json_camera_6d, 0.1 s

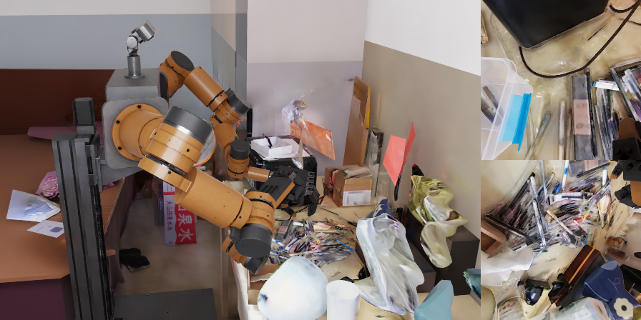R 190 149 1802, 55 60 58, -81 54 22, 24, tips -97 -80 142, -87 -102 145, -62 -118 142, -37 -90 42, -19 -109 33. L 244 211 2022, 0 89 46, 90 -20 38, 57, tips -97 73 150, -108 132 155, -83 149 152, -37 90 42, -18 109 35. Camera 984, 0 -94 -34
{"right": {"position": [0.190, 0.149, 1.802], "rotation": [0.186, 0.593, -0.783, -0.812, 0.542, 0.218], "gripper": 0.024, "thumb": [-0.097, -0.080, 0.142], "index": [-0.087, -0.102, 0.145], "middle": [-0.062, -0.118, 0.142], "ring": [-0.037, -0.090, 0.042], "little": [-0.019, -0.109, 0.033]}, "left": {"position": [0.244, 0.211, 2.022], "rotation": [-0.433, -0.417, 0.799, 0.902, -0.199, 0.384], "gripper": 0.057, "thumb": [-0.097, 0.073, 0.150], "index": [-0.108, 0.132, 0.155], "middle": [-0.083, 0.149, 0.152], "ring": [-0.037, 0.090, 0.042], "little": [-0.018, 0.109, 0.035]}}

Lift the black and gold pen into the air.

{"right": {"position": [0.186, 0.143, 1.826], "rotation": [0.286, 0.604, -0.744, -0.807, 0.571, 0.154], "gripper": 0.023, "thumb": [-0.098, -0.080, 0.142], "index": [-0.087, -0.103, 0.145], "middle": [-0.062, -0.118, 0.142], "ring": [-0.037, -0.090, 0.042], "little": [-0.019, -0.109, 0.034]}, "left": {"position": [0.247, 0.228, 2.045], "rotation": [-0.440, -0.427, 0.790, 0.898, -0.204, 0.390], "gripper": 0.056, "thumb": [-0.097, 0.073, 0.150], "index": [-0.108, 0.131, 0.155], "middle": [-0.083, 0.149, 0.152], "ring": [-0.037, 0.091, 0.042], "little": [-0.018, 0.109, 0.036]}}
